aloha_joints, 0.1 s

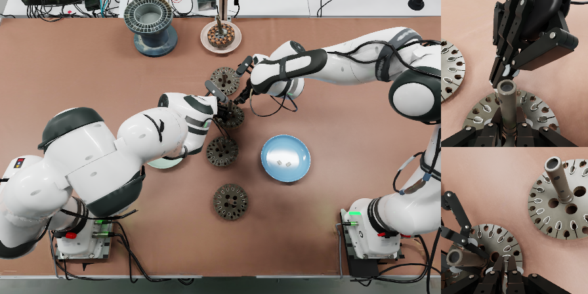R joints 16 35 26 -115 35 161 -54, 470 -49 68, -3 50 -87, 85 -45 -29, 8. L joints 89 -43 -143 -114 -131 154 105, 428 -15 55, 31 -63 -71, -80 -57 16, 18. Camera -93 25 1043, 34 0 -94, 0 -100 0
[1.560, -0.745, -2.490, -1.996, -2.281, 2.689, 1.834, 0.20, 0.279, 0.613, 0.460, -2.001, 0.618, 2.809, -0.951, 0.09]

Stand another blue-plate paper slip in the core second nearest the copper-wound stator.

[1.562, -0.751, -2.492, -1.991, -2.277, 2.691, 1.830, 0.00, 0.269, 0.640, 0.482, -2.010, 0.644, 2.865, -0.966, 0.00]
